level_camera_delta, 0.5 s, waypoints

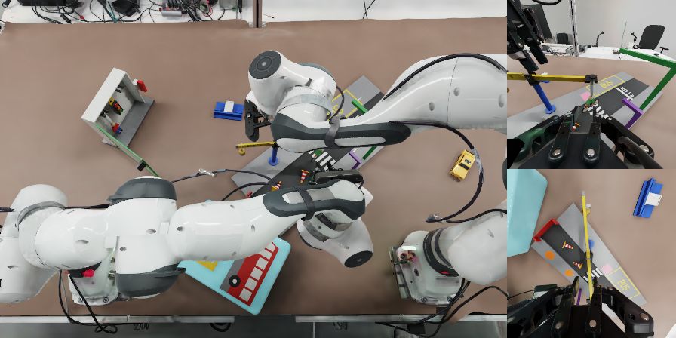R 103 828 401, 25 97 1, -5 1 100, 30. L 218 904 335, -6 51 86, 100 -2 9, 30. Camera 1045, -1 94 34, 100 1 0

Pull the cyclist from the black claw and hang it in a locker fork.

R497499503501497499499 L511511525501501503501
